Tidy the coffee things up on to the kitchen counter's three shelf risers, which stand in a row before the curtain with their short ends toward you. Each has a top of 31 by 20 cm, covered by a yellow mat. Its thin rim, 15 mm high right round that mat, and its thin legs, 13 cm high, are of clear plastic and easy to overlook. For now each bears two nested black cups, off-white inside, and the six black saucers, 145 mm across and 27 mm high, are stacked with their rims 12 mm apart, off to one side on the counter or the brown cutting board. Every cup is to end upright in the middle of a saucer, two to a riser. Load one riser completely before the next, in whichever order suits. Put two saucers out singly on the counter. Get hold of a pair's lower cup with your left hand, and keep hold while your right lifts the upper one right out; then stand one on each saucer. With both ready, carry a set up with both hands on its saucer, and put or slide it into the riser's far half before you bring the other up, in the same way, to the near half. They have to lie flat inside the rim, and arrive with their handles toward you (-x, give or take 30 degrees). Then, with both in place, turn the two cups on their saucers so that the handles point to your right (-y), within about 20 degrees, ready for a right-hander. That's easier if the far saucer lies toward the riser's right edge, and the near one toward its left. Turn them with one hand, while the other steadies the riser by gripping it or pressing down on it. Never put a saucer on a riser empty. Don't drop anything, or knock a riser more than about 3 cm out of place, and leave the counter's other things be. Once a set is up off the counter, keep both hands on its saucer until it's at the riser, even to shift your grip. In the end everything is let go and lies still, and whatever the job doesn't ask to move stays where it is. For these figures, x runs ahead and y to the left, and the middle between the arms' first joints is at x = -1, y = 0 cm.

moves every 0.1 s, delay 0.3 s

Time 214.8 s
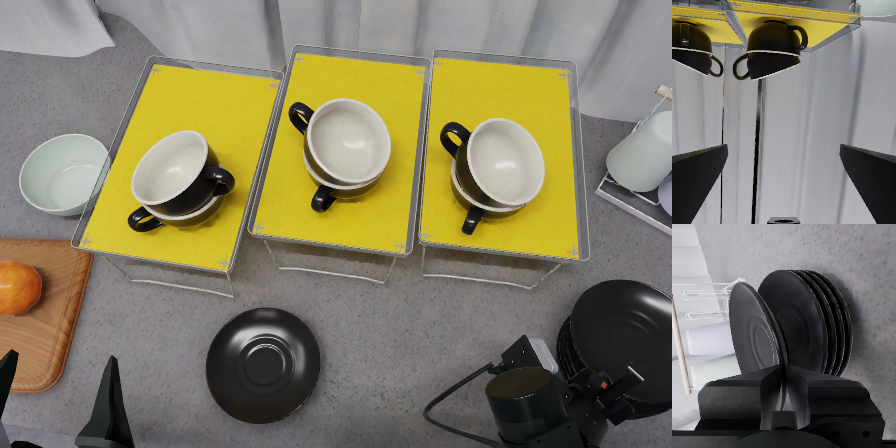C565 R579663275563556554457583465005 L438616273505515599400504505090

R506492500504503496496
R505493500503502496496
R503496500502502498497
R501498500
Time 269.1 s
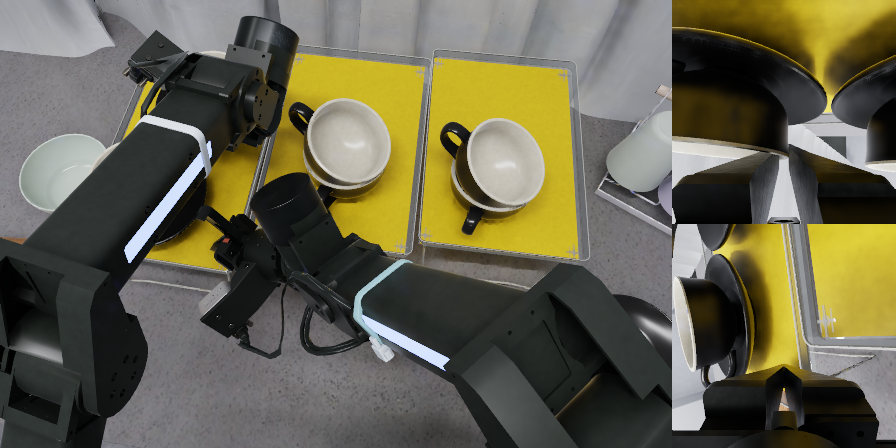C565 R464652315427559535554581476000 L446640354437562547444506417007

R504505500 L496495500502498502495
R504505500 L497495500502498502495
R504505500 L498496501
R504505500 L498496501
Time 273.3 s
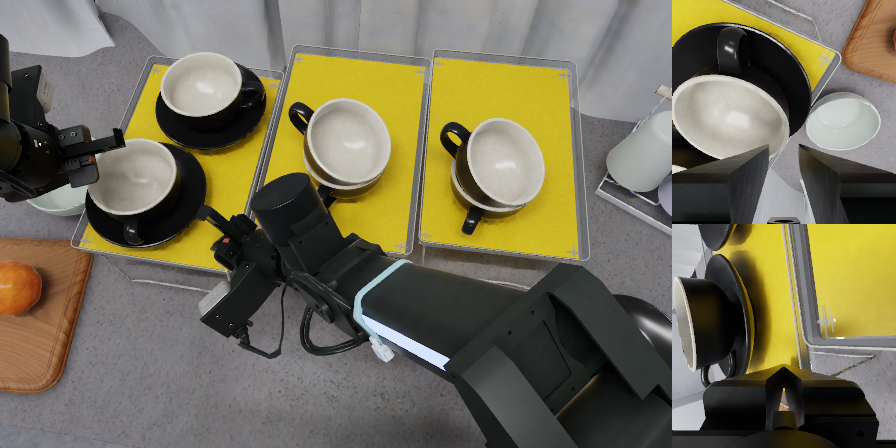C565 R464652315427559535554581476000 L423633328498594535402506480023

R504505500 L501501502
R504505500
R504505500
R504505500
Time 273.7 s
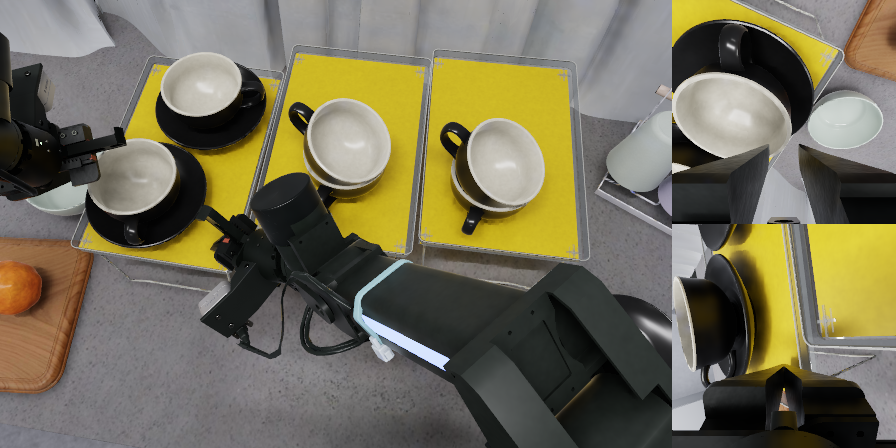C565 R464652315427559535554581476000 L423633328499593536402506481023

R504505500 L499507499500501500500
R504505500 L497514498500502500500
R504505500 L497518499
R504505500 L497516502
R504505500 L499510502500501500477
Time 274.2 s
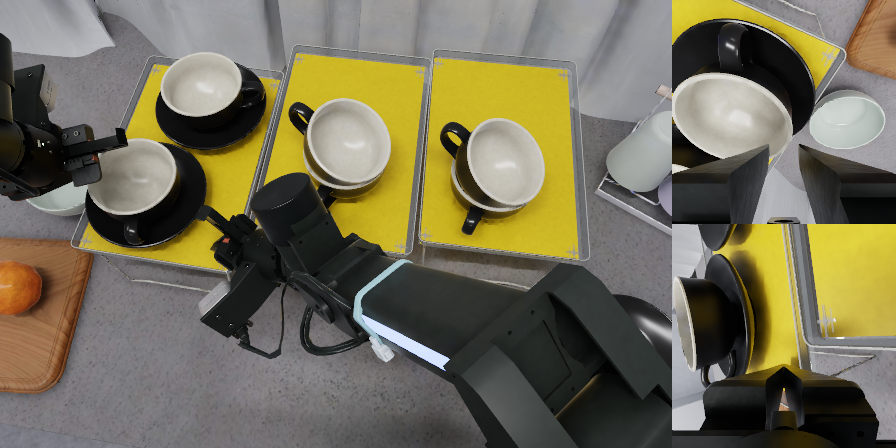C565 R464652315427559535554581476000 L423635328499593536402507482023

R504505500 L499504500500500500477
R504505500 L499501500500500500490
R504505500
R504505500
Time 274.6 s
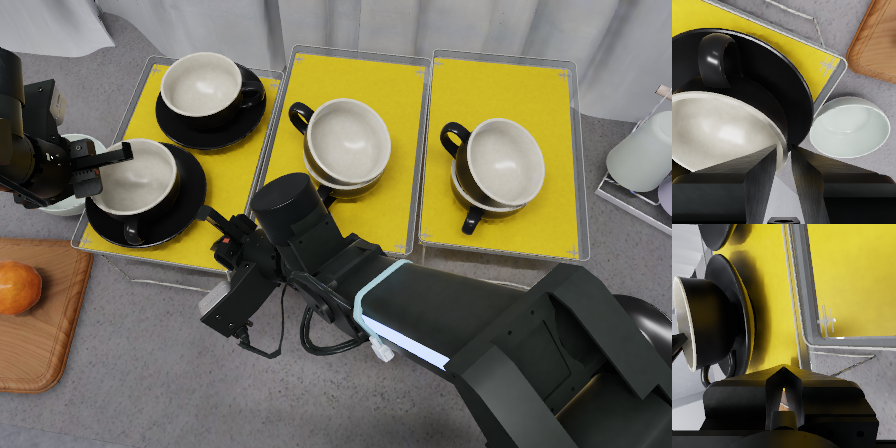C565 R464652315427559535554581476000 L423639329500593536402507483008

R504505500
R504505500 L501498498497493501497
R504505500 L503495498493487503497
R504505500 L504495493494478502497
R504505500 L504497489497471501497
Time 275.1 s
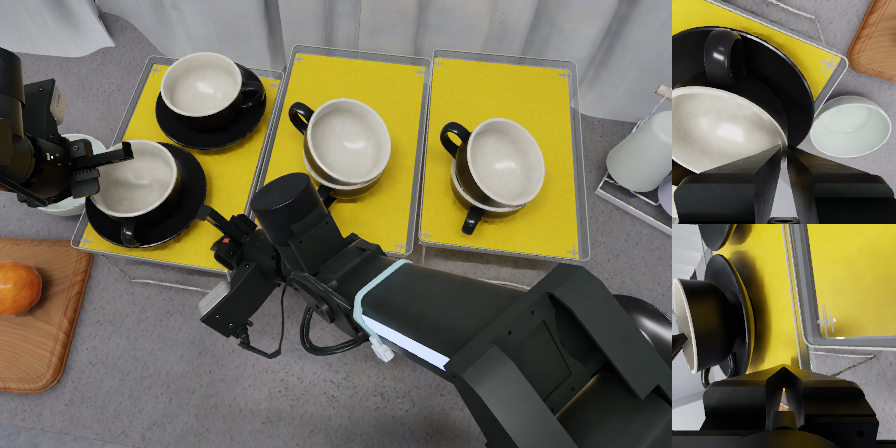C565 R464652315427559535554581476000 L423639329500593536402506482004

R504505500 L504498487500466499497
R504505500 L504498486500463500497
R504505500 L505497486500462500497
R504505500 L506497486500462501497
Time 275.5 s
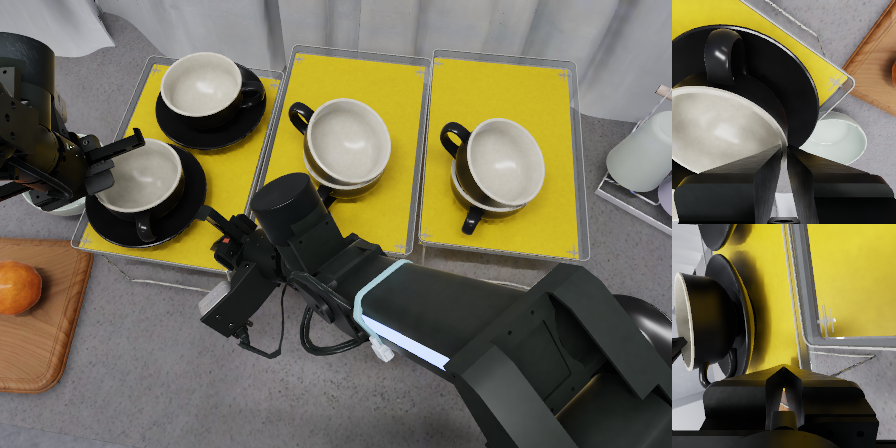C565 R464652315427559535554581476000 L425639326490595529409503458004

R504505500 L506497488500462501497
R504505500 L507497491501462501497
R504505500 L508497492501461501497
R504505500 L508497491500461501497
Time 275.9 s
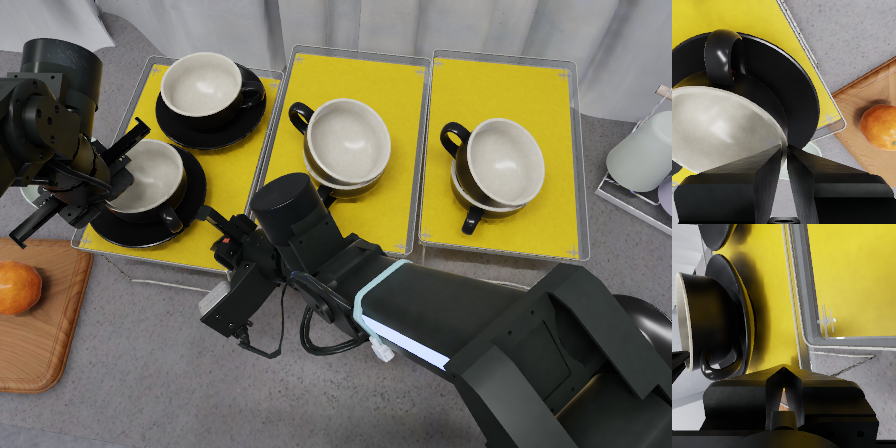C565 R464652315427559535554581476000 L429639320479596521436503423004

R504505500 L509498491502463503497
R504505500 L510499491503465505497
R504505500 L508499493504472506497
R504505500 L505499493503477506497
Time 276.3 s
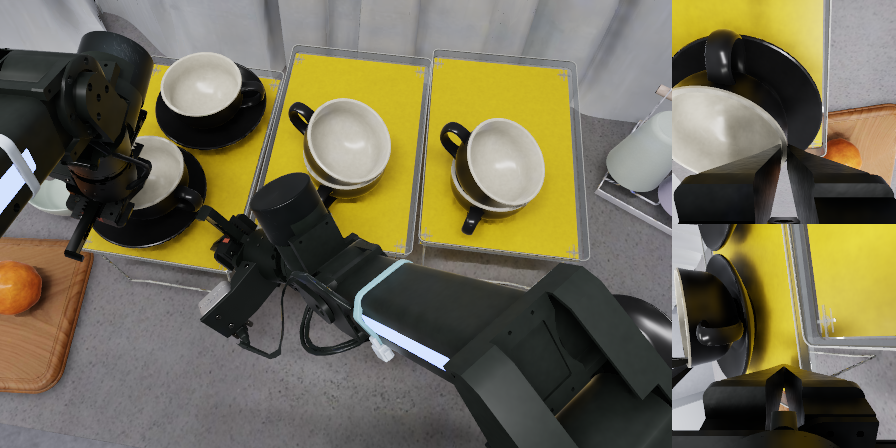C565 R464652315427559535554581476000 L436639317473596510476504403004

R504505500 L501499495501487505497
R504505500 L498498497500494504497
R504505500 L497497497500498503497
R504505500 L497498497500499503497
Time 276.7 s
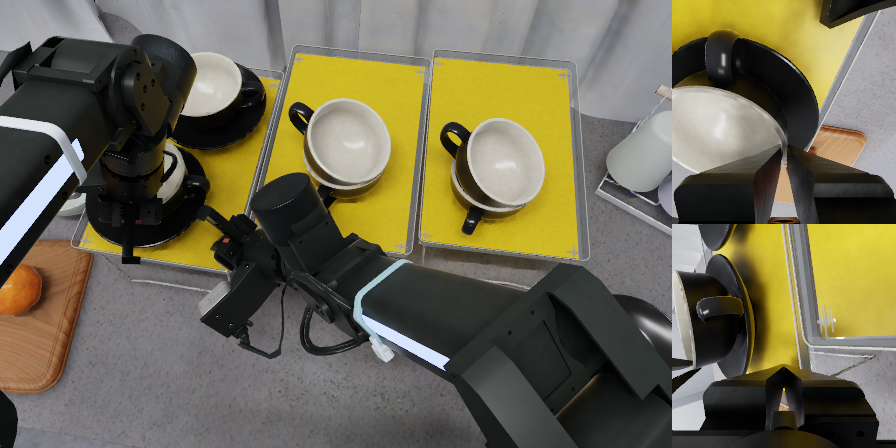C565 R464652315427559535554581476000 L441639315467594505508507401004

R504505500 L497498498500500503497
R504505500 L497497498
R504505500 L498497498
R504505500 L498498498
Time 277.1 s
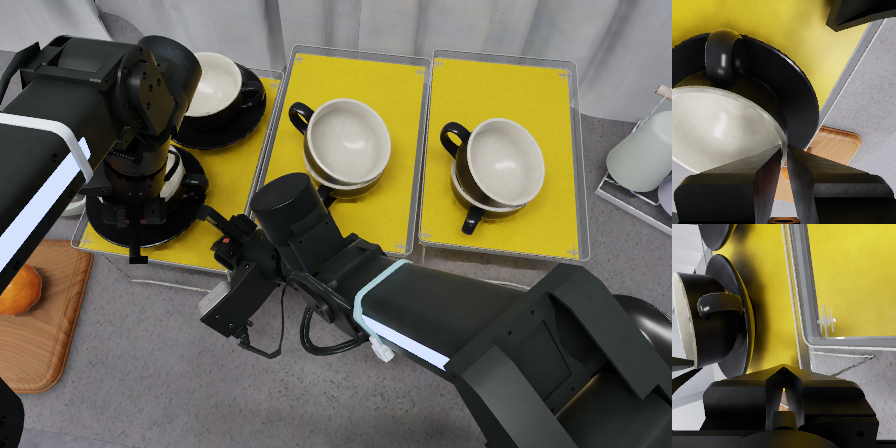C565 R464652315427559535554581476000 L441640315466594504511508401004

R504505500 L498498498
R504505500 L499498499
R504505500
R504505500
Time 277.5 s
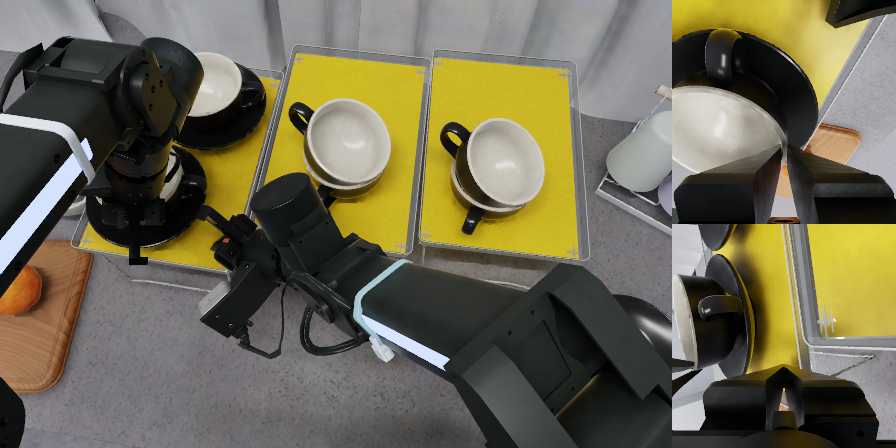C565 R464652315427559535554581476000 L441640315465593504511508401004

R504505500
R504505500
R504505500 L500499501500500500520
R504505500 L500499501500500500520
R504505500 L500500500500500500515
R504505500 L500503498
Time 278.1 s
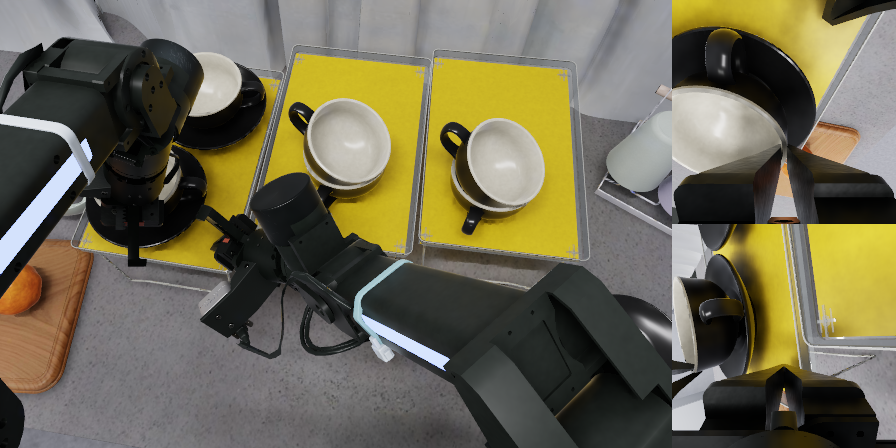C565 R464652315427559535554581476000 L440639315464593503511508401006

R504505500 L500503499
R504505500
R504505500
R504505500
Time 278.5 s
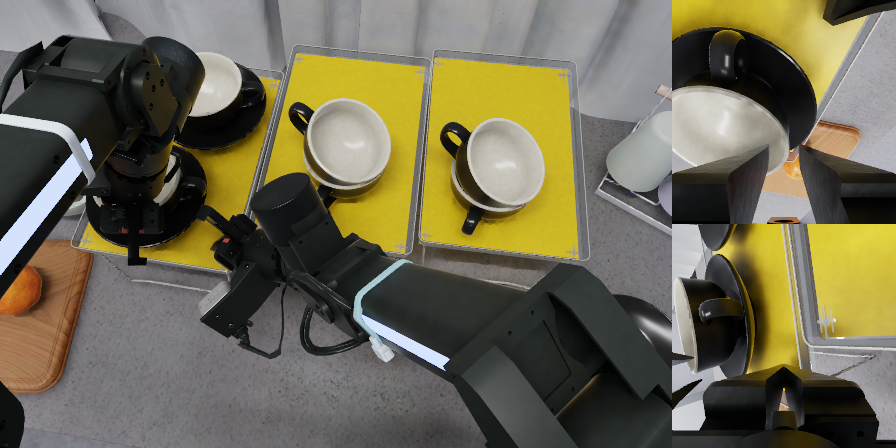C565 R464652315427559535554581476000 L441639315464593504510508401023

R504505500
R504493500 L501495500
R504482500 L502489500
R516471495495507498514 L503483497499502498500
R523461490492511499506 L504481494499505497500
R534470486490518500500 L505481490500513495500
R541484483489522500500 L504481489501519494500
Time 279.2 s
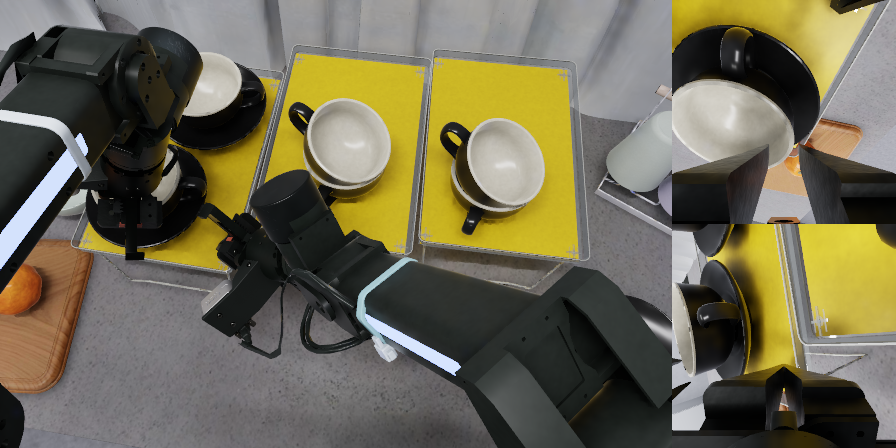C565 R467651314432563536557577472001 L441636315464593505510509401023

R546495482489525501505 L503486487502524493500
R546498483490525502506 L502491486504527493500
R545498484492526502506 L502493485506529494500
R544498483494526501500 L502494486508530495500
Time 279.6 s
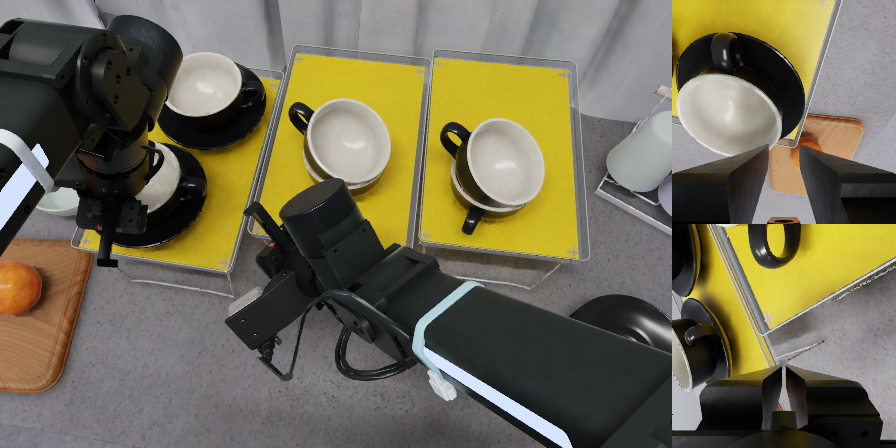C565 R484648307448575541552566446003 L441629311471595510495509401023

R543498482496527501500 L502495487509530497505
R542499482497527501500 L502495487511530499505
R541499482498528501506 L502495487512529501500
R541499482499528500506 L502495487513529502500
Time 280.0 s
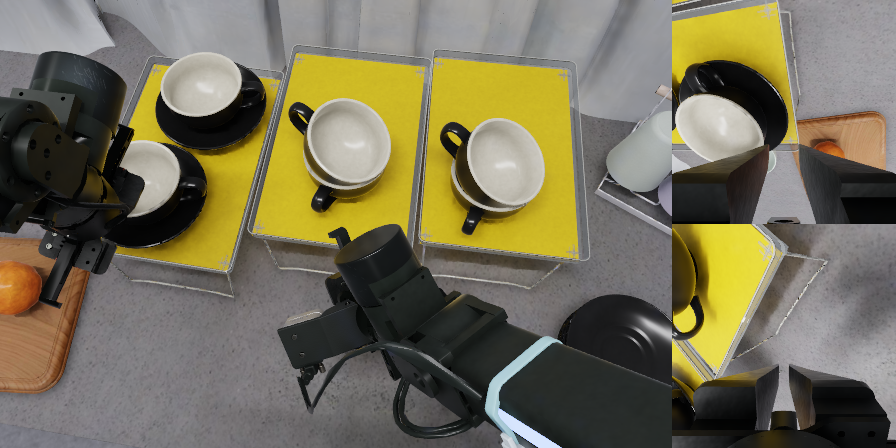C565 R506652298469583547532555423009 L439628304483596523462515409024

R541500482501529500500 L502495488514529504500
R541500482503529500500 L502495488514528505500
R541500482505529500500 L502494489515527507500
R541500482506529500500 L502493489516527508500
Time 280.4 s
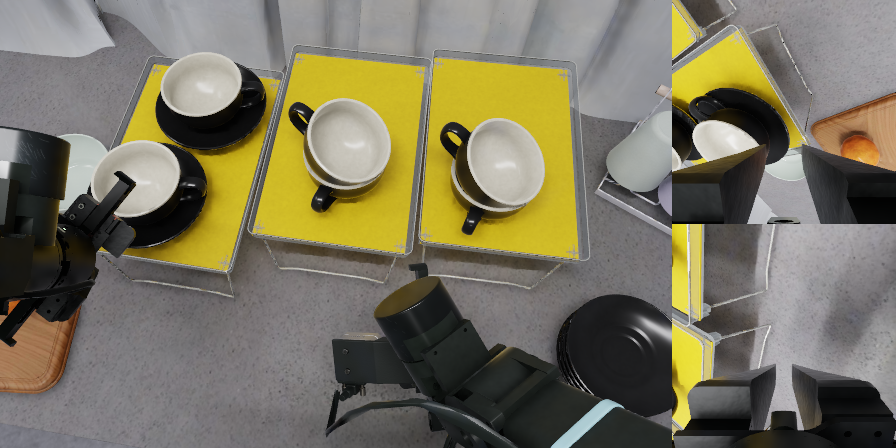C565 R525655288494587549505549413014 L438628297493592538434524429028

R542501482508529499500 L502493489517527510500
R542501482510529499500 L502493489518526511500
R542502484513529498500 L502492489518525512500
R542504486514528498500 L502491489518525513500
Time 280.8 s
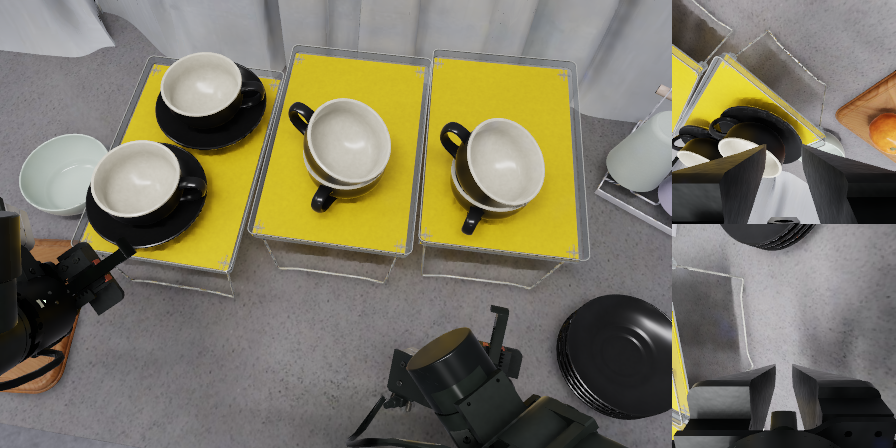C565 R545659278521585549477553418014 L437628291500585553413526458028

R541509492517527498500 L502491489518523514500
R540514496518526497500 L503492489518522514500
R526515508516517500500 L503492491516519513500
R514515518513508503500 L503492493515517512500
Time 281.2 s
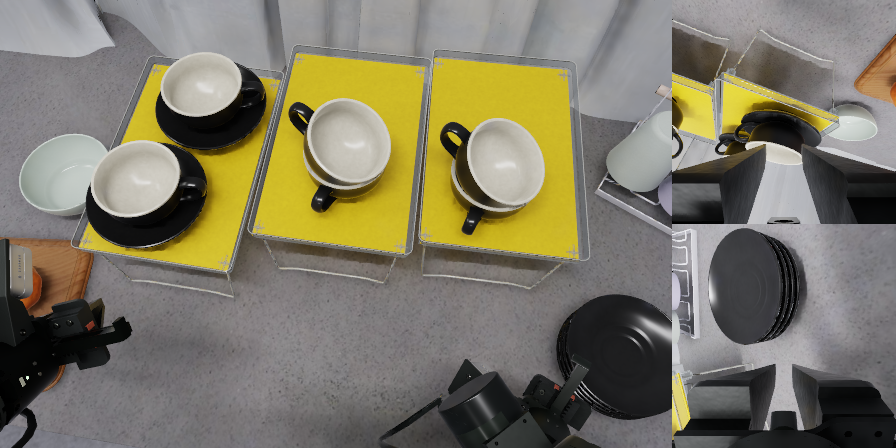C565 R564662268547576545457565437014 L436627286505574567402517489028

R503511523510502505500 L503492496512513509500
R500507522507499505500 L503492498510510507500
R496502518506498505500 L504492500507506503500
R493499514505497505500 L504493502505504501500
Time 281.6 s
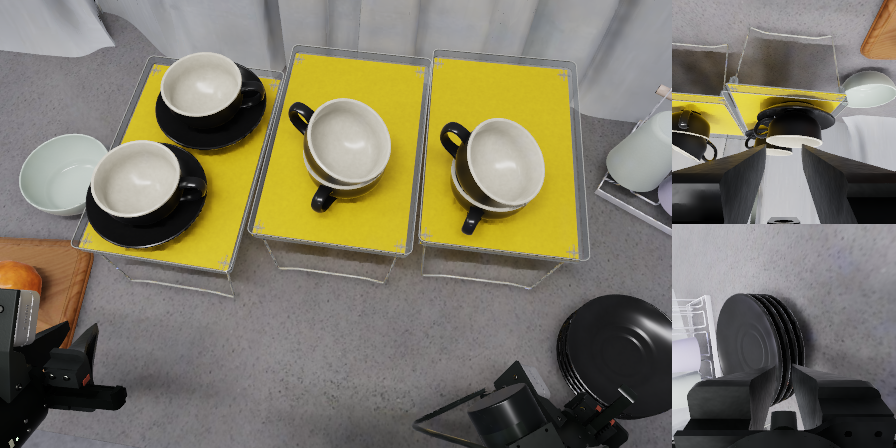C565 R577669266561567541450574455014 L436626282509564576401501511028

R491498511504497505500 L503494503504502500500
R491499510503498505500 L503494503503502499500
R491499510504498505500 L503494502503502499500
R491499510504498505500 L503494502503502499500
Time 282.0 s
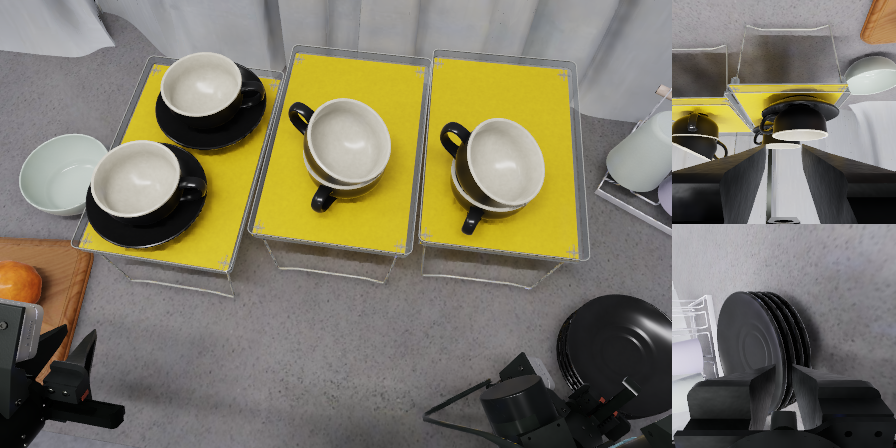C565 R578671269561566543450575457014 L436626281510561578401495516028

R493499508503498503500 L503494502503501500500
R496499505 L501497502
R498499503 L500498501
R498500502
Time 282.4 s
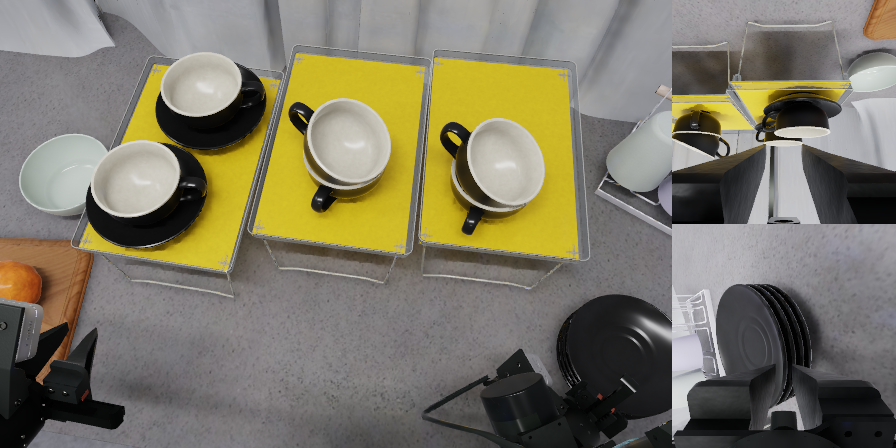C565 R577671270559567545448574458014 L436625281512560579402496518028

R499500501
hold
hold
hold
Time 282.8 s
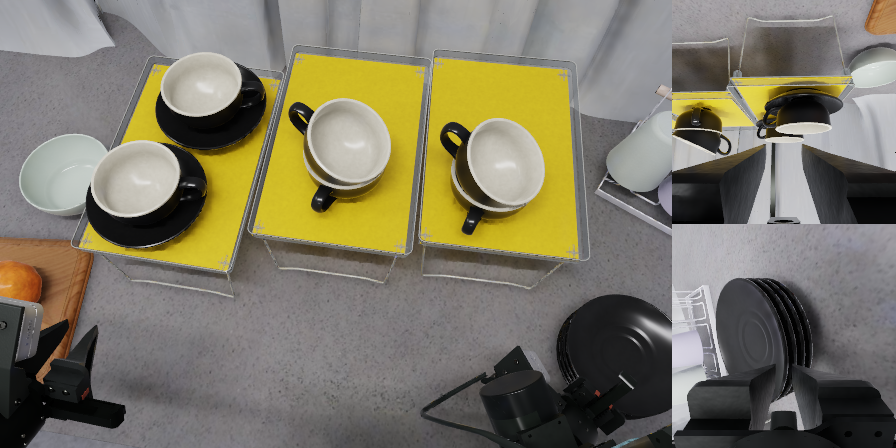C565 R576670271558567546448574458014 L437624282512559580402495518028

R503502501
R506505503
R508506506
R508507507
R508507508
R508507509
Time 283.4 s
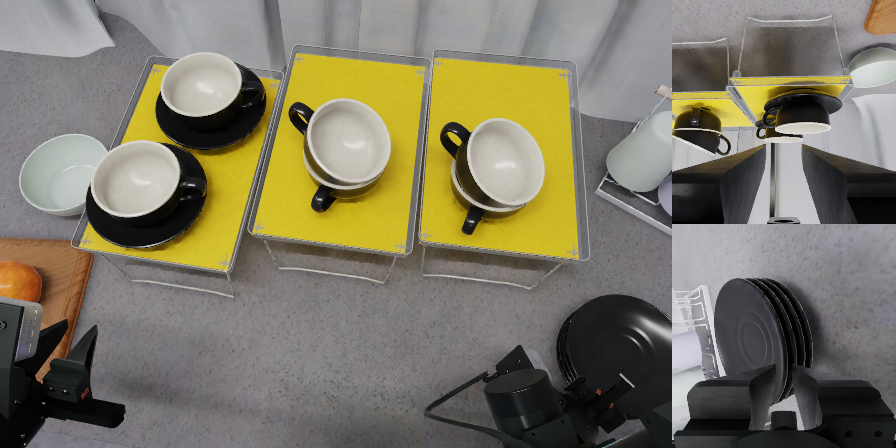C565 R578672272558567546448574458014 L436624282511559580402495518028

R505504507
R501502503
R500500501500500501486
R500500501500500501486
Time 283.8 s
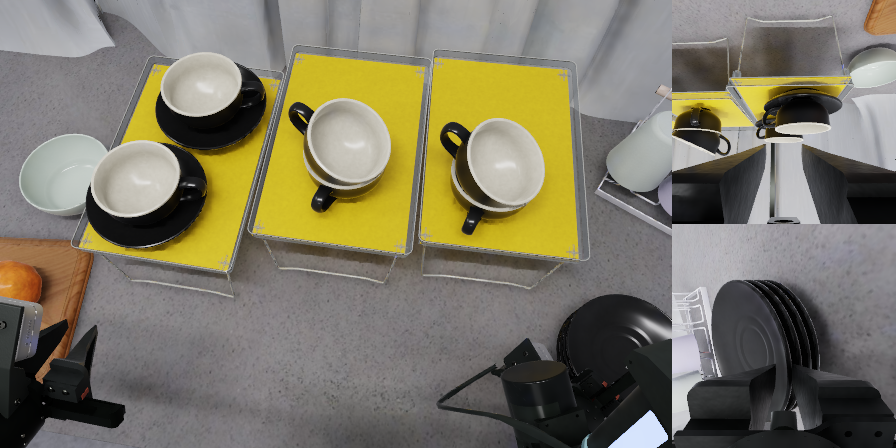C565 R581674274558567546448574458014 L436624282511559580402495518028

R501500501501501500492
R500501500500500500492
R500496500502500498492
R499491499504500495493
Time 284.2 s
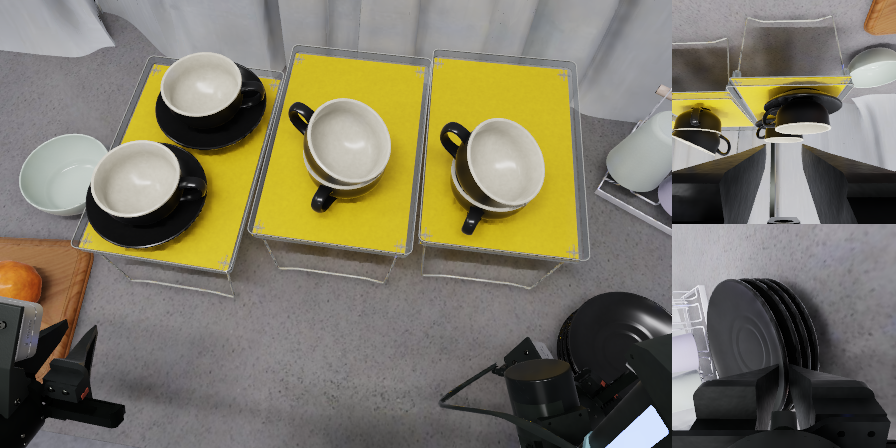C565 R581675275558567546448574458009 L436624282511559580402495518028

R499484499507500492493
R498481500509500491494
R499477501508501492500
R504471501508502491500
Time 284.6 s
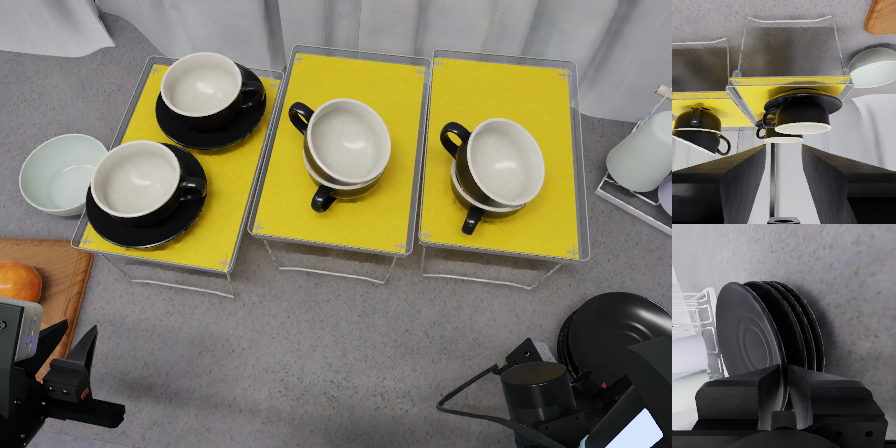C565 R581673274561563548451578460006 L436624282511559580402495518028

R508477500507504492500
R508487498504504494496
R506492499503503496496
R505492500503503496496
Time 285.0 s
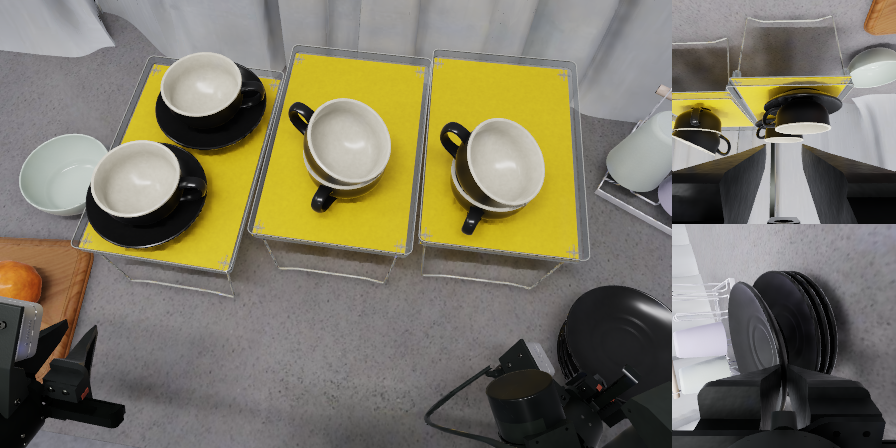C565 R579667275563557553456582464005 L436624282511559580402495518028

R505492501503502496496
R505492501503502496496
R504493501503502497496
R503495501502502498496
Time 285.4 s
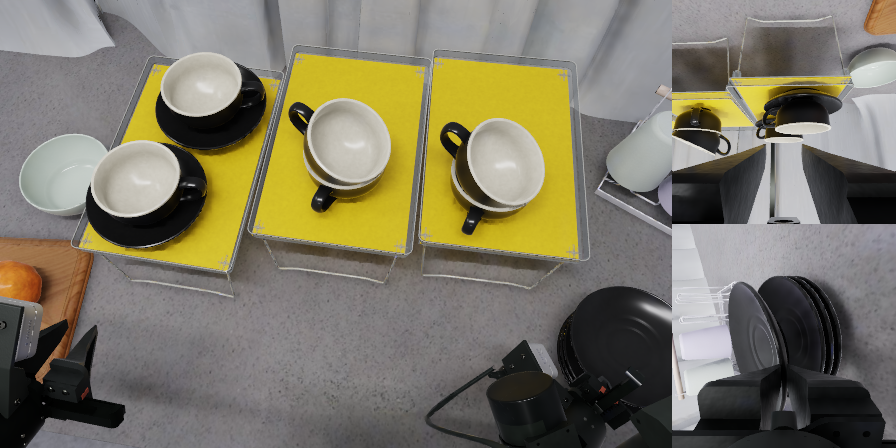C565 R580666274564556553457583464005 L436624282511559580402495518028

R501498500
hold
hold
hold
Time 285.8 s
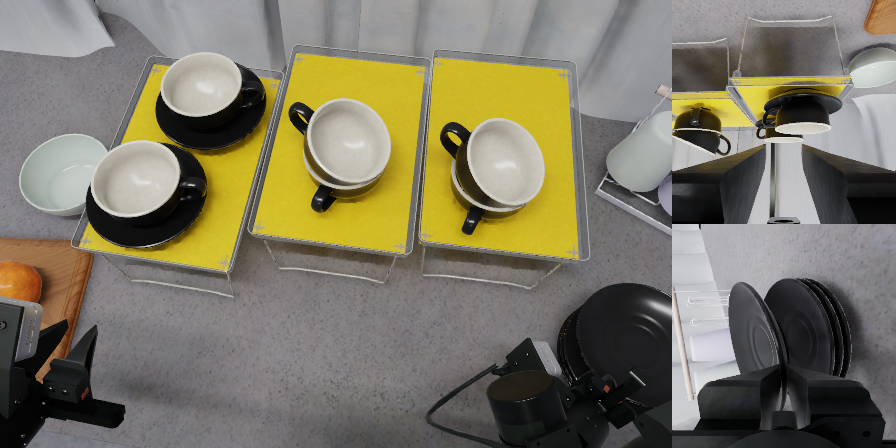C565 R581664274566553553459585467005 L436624282511559580402495518028

hold
R492500497500496499496
R484499494500491499496
R469499490500484500496
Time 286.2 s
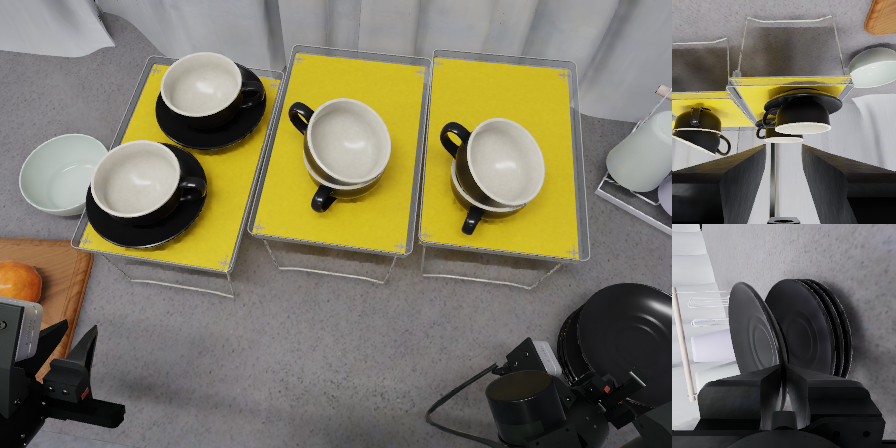C565 R581664274567552553459585468005 L436624282511559580402495518028

R458498488500479501496
R449498489500475501496
R447498489499473500496
R446497492499471499496
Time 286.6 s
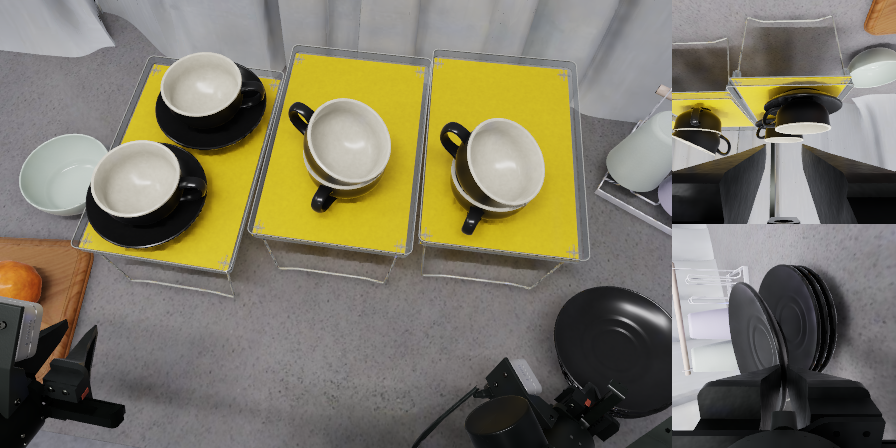C565 R572664272558552562465585461005 L436624282511559580402495518028

R446498495499471499496
R445499499499469500496
R441500501499468501496
R439500503499466502496
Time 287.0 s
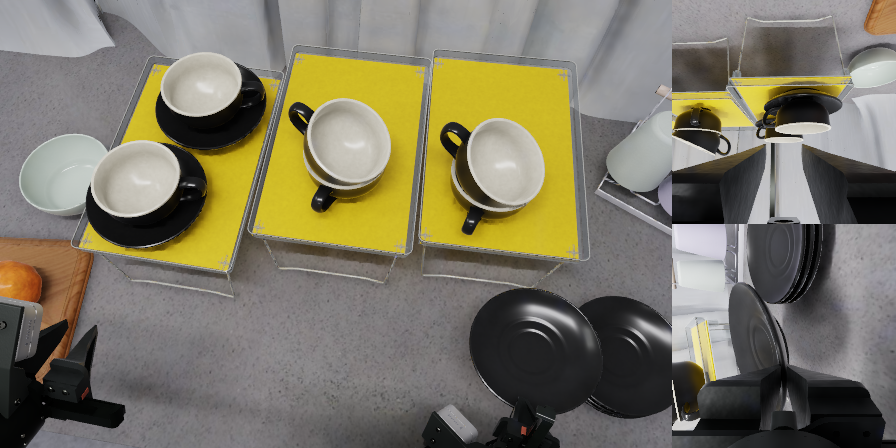C565 R552663268532552579482585451005 L436624282511559580402495518028

R438500504499465502496
R437500508500464502496
R436500511501463503496
R437500515501462503496
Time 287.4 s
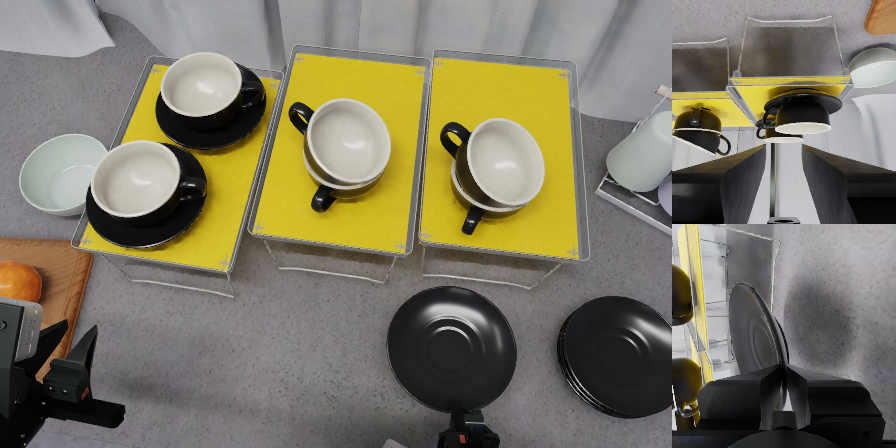C565 R533663268501553585502585447005 L436624282511559580402495518028

R437501516501462503496
R442508515501461503496
R447516511501459503496
R463525504499469501496
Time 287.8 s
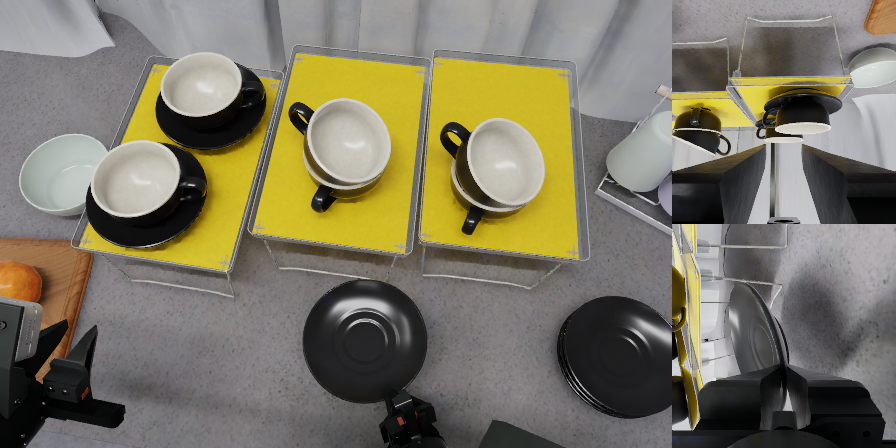C565 R514665274468554578523584451005 L436624282511559580402495518028

R475530497497479499496
R485522494495488497496
R489512494493491497496
R491506494493493497496
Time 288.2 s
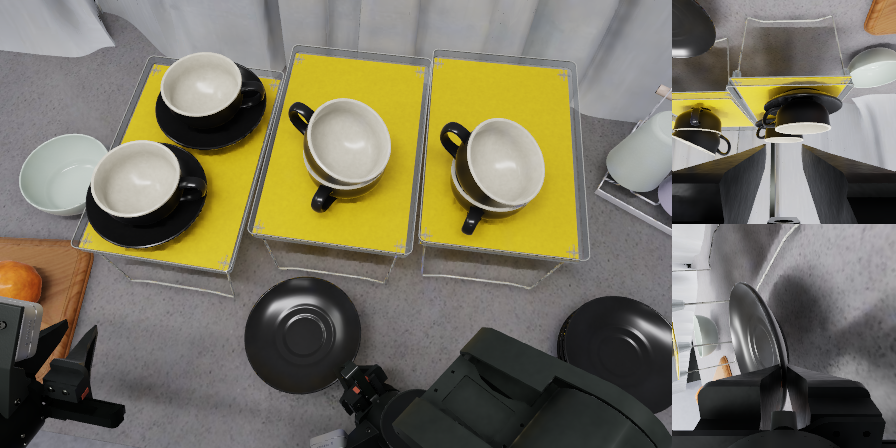C565 R501675281445556561540583460005 L436624282511559580402495518028

R492507493493494497496
R494510491493495498496
R496512489493495498496
R498514488493495498514
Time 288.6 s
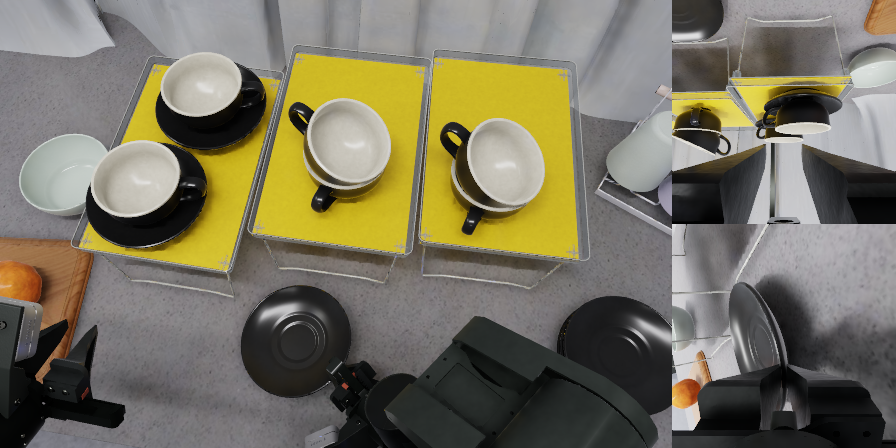C565 R499679282446563556547578458005 L436624282511559580402495518028

R498516487494495498506
R498513488494495499507
R494506492497495501500
R494503492497494502510
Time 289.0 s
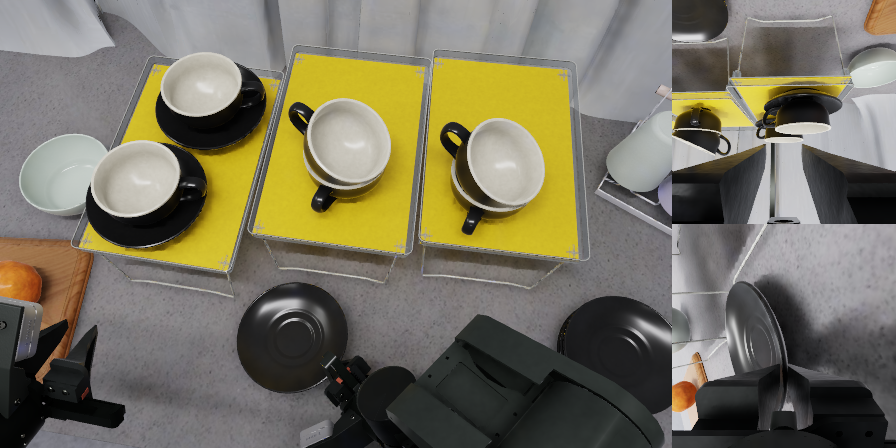C565 R499681282448566555549575456010 L436624282511559580402495518028

R494502491496494502509
R494502491496494502505
R494502490496494502500
R494503490496495502500
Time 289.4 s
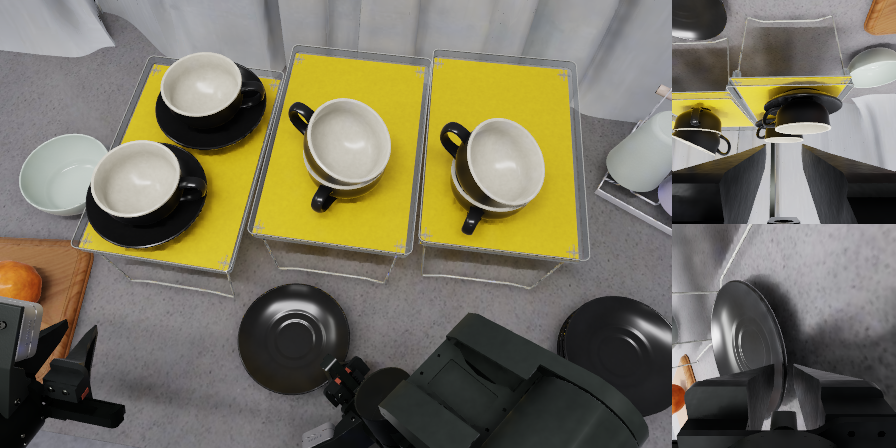C565 R499683282449567554550574456019 L436624282511559580402495518028

R494503490496495502500
R495503490496495502500
R496503491496496501500
R498502494498497501500
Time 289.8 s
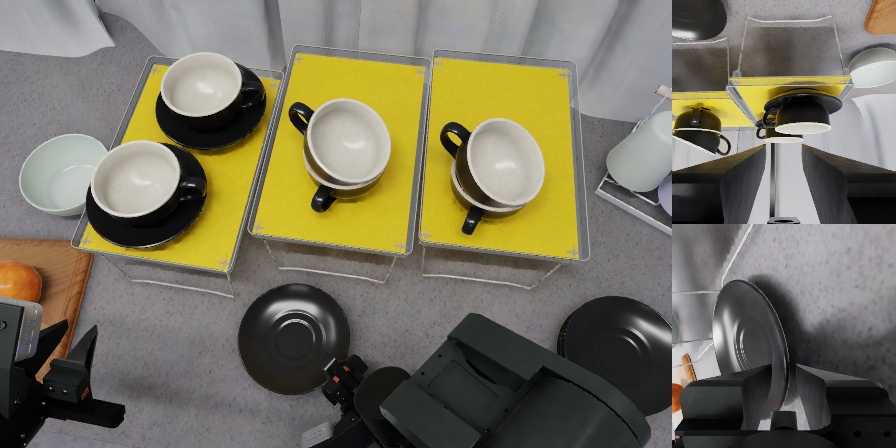C565 R499683282448567554550574456021 L436624282511559580402495518028

R499501497
hold
hold
hold
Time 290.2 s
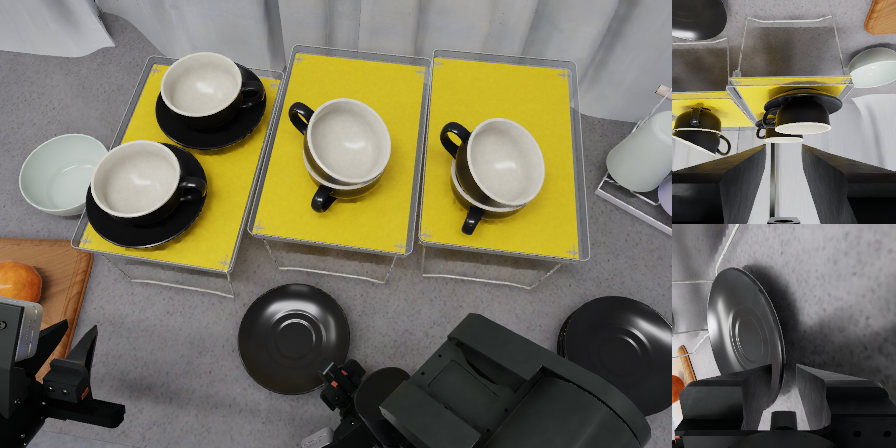C565 R498683280446568550551574455021 L436624282511559580402495518028

hold
R506494494
R512487489
R520475488500506500500
R524467488500512500500
R536472491500524500500
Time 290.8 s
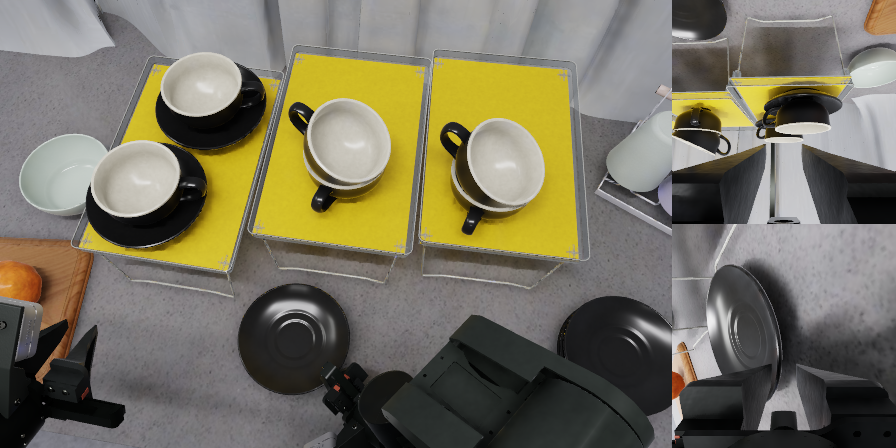C565 R499682278445568549551573455021 L436624282511559580402495518028

R544480493499532500500
R551486497499537500500
R553487499500538501500
R555491498500538501495
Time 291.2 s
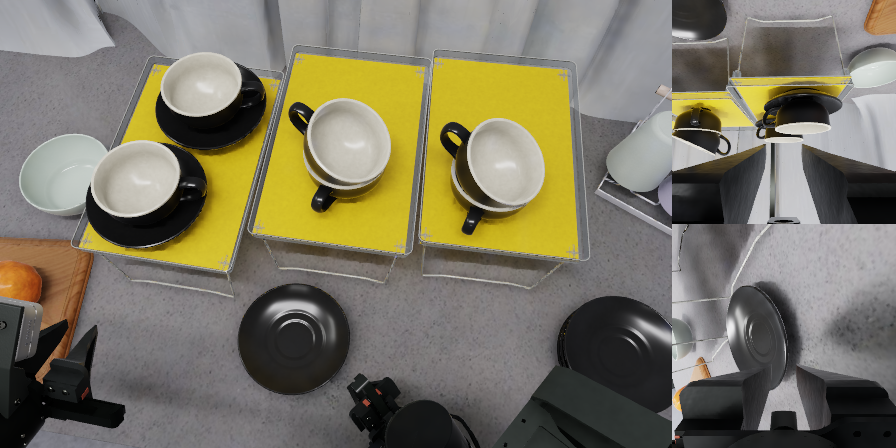C565 R510671273455567559542574447021 L436624282511559580402495518028

R556492498500538501495
R556494497500538500495
R556495495500538500500
R558496494500538500500
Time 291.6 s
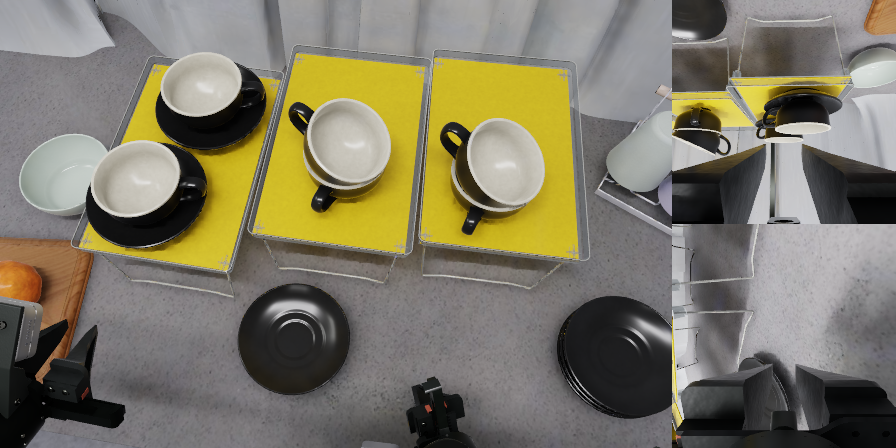C565 R528667272485568572515574434019 L436624282511559580402495518028

R558497494500538500500
R556498494501538499500
R555499494501537499500
R553504497502537499500
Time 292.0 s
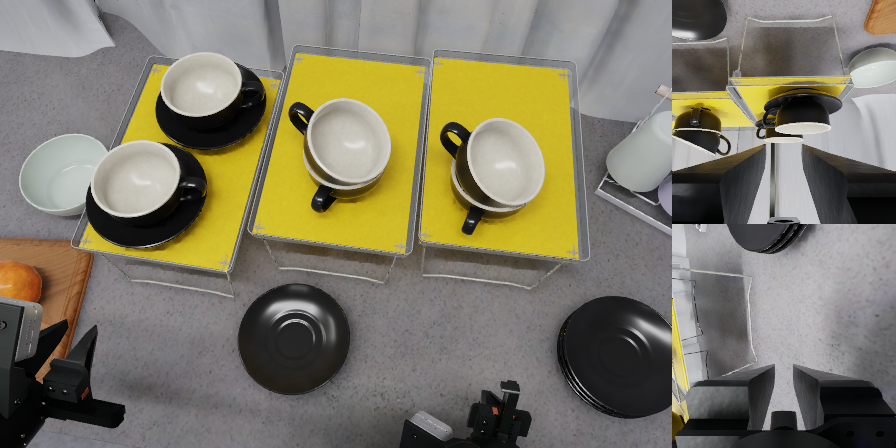C565 R547665270518568571484573434016 L436624282511559580402495518028

R551509500502536499500
R539514505503525499500
R528517510503515499500
R516512513503506500500
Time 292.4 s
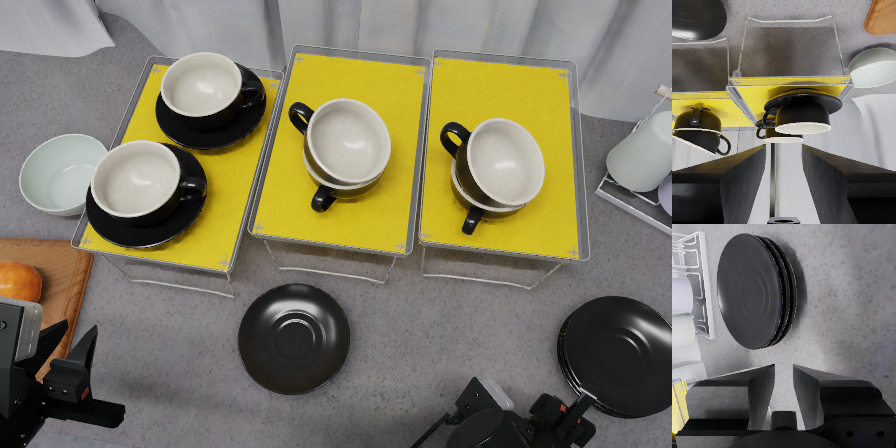C565 R566667268548569554456573447016 L436624282511559580402495518028

R510507514503502500500
R504502510
R502499506
R500498503
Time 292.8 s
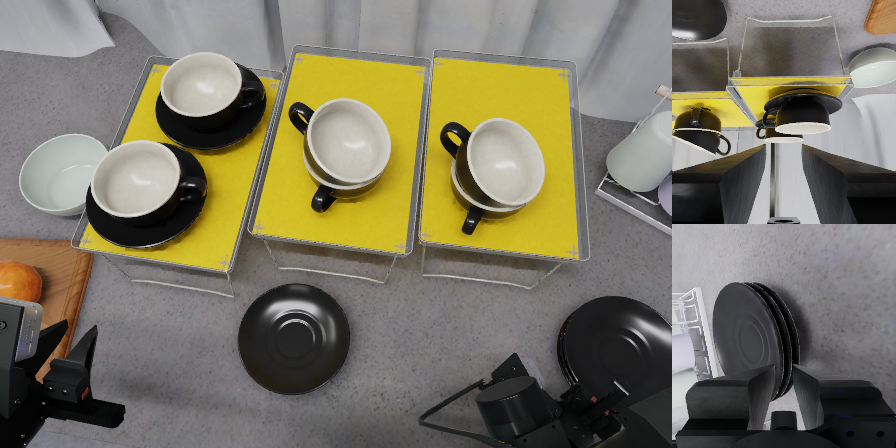C565 R576673270558568545447573457016 L436624282511559580402495518028

R501498501
R501498501
R501498501
R501498501
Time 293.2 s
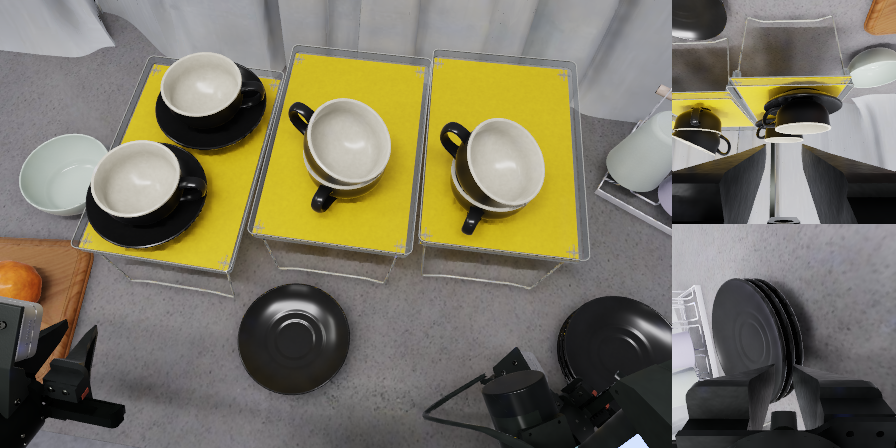C565 R577674272558568545447573457016 L436624282511559580402495518028

R501498501
R501498501
hold
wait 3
R502502502
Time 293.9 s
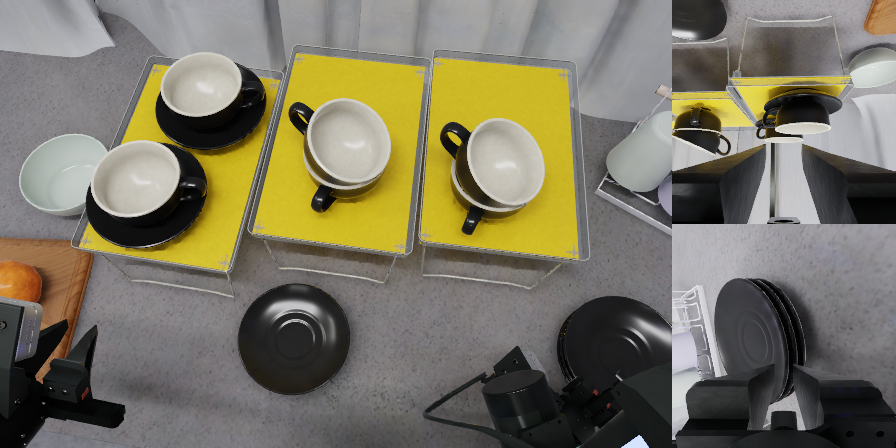C565 R577674272558567546448574458016 L436624282511559580402495518028

R503504503
R505506506
R506507507
R507508508
R507509509
R504506507
